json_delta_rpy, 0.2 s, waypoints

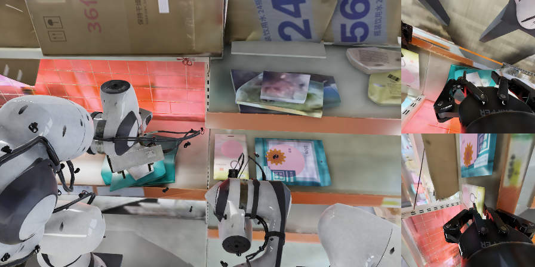R 340 -60 39, 88 2 -48, -48 -2 -88, 22. L 285 229 119, -5 -2 -100, -39 92 0, 74. Camera -336 -5 1086, 63 4 -78, 7 -100 0

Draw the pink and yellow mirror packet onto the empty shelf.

{"right": {"position": {"x": 2.4, "y": 3.1, "z": -2.3}, "rotation": {"roll": 0.3, "pitch": 7.8, "yaw": -0.1}, "grip": 0.32}, "left": {"grip": 0.84}}
